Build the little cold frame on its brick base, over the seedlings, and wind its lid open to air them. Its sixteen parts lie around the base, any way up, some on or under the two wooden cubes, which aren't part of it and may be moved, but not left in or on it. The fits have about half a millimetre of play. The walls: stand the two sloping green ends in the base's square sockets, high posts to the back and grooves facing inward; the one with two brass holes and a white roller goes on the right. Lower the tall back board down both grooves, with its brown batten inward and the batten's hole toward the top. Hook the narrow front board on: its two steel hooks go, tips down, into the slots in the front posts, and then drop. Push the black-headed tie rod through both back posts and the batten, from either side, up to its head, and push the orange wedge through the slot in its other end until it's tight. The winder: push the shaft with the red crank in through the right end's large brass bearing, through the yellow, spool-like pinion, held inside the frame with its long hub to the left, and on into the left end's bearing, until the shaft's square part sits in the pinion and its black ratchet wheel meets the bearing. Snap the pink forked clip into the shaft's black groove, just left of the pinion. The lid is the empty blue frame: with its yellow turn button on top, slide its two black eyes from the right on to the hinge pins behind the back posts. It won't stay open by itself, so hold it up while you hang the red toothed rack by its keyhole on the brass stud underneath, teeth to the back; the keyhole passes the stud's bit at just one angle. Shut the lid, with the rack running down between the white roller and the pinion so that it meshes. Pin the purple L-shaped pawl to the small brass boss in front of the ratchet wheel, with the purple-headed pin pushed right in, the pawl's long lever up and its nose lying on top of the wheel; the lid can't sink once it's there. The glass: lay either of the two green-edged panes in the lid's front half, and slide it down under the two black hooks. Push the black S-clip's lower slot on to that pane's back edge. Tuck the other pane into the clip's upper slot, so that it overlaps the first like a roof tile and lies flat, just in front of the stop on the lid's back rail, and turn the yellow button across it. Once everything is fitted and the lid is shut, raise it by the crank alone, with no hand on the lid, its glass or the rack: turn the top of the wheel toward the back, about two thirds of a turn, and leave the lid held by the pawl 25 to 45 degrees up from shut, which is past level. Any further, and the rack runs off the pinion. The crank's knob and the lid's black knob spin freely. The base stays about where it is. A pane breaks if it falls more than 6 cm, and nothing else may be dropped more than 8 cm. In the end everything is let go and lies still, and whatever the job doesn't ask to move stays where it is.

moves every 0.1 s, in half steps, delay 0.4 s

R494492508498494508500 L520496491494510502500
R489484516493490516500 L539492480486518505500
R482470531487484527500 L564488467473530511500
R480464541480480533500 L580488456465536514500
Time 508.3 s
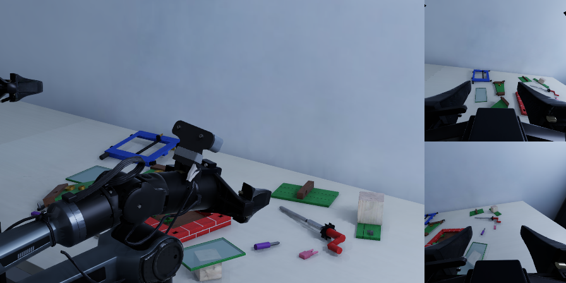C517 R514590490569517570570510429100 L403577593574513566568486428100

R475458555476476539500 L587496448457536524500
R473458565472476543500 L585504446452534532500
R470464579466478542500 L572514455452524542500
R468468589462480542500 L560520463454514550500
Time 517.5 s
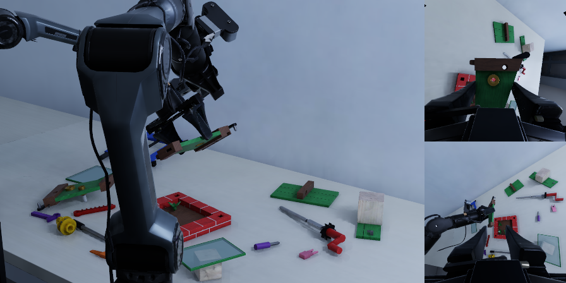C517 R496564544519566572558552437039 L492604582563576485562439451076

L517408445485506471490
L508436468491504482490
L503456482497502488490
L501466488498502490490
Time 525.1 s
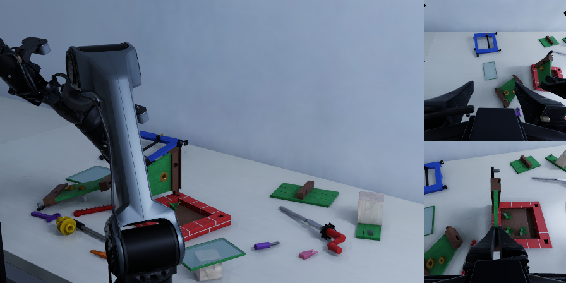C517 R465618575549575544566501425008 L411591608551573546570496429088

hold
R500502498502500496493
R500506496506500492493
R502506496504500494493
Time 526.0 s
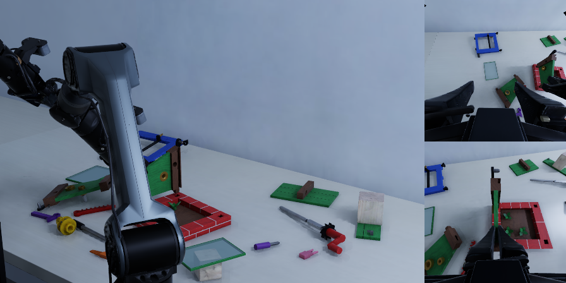C517 R465618575551573546566501425008 L410591608550573546570497429088

R502504498
hold
hold
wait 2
R500500502
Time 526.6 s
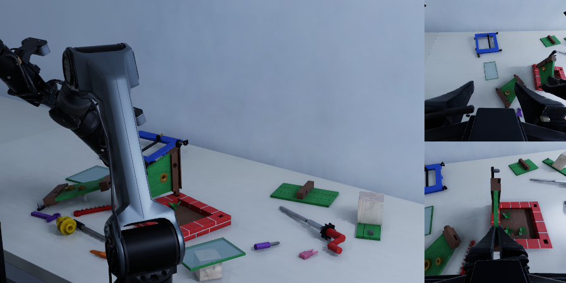C517 R465619574552573545566500425008 L410591608550573546570497429088

R502500504
R502502502
R504504502
R504508502
R504510500
R502512500
R502512498
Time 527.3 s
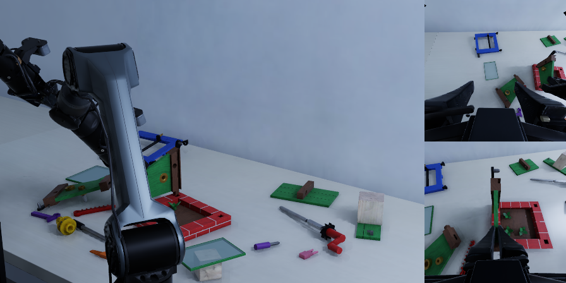C517 R465619575551573546566500425008 L410591608550573546570497429088

R502510500
R502508498
R502504498
hold
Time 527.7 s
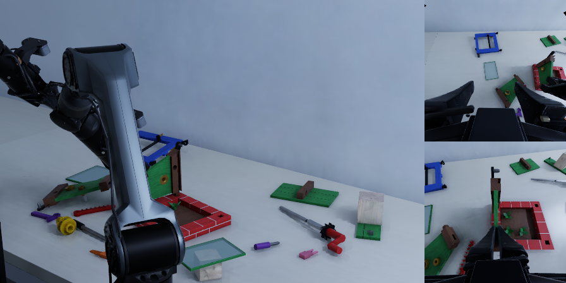C517 R465620575551573546567500426008 L410591608550573546570497429088

hold
hold
hold
R500506498
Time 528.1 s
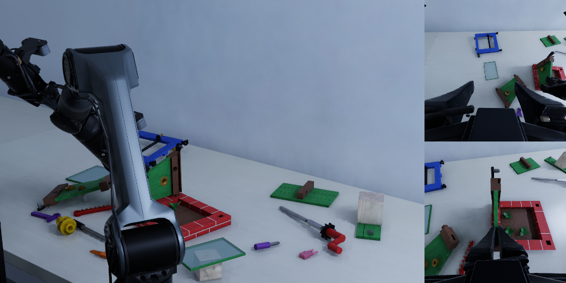C517 R465621575551572546567500425008 L410591608550573546570497429088

R500512498498502500493
R500514498
R500516498
R500512498
R500510498
R500510498
R500508498
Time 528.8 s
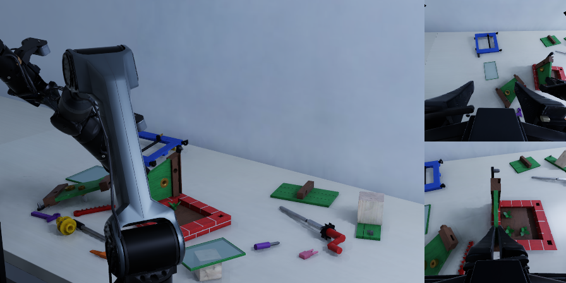C517 R465622575551573546566500425008 L410591608550573546570497429088

R500508498
R500508498
R500508498
R500506498
R500506498 L506510496498506506512
R500504498 L512518495495512512512
R500502498 L525540489491528526506
R500502500 L535554482488542535500
R498498498500500500514 L545578470484562547500
R494494496500500500512 L550592462481572555500
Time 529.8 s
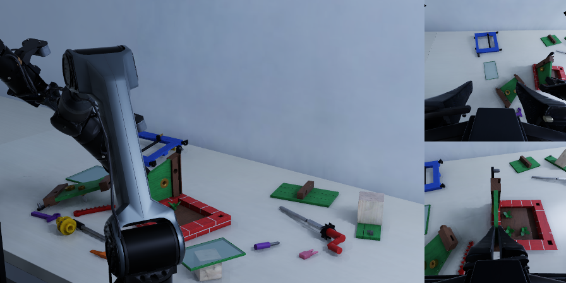C517 R465622575551573546566500425008 L410593608549574545570497428096

R486482489500500500509 L546602454477582557500
R479468483 L543604448475584555500
R489454469494498502500 L530594449478578549500
R498442460490494506500 L524582451478570541500
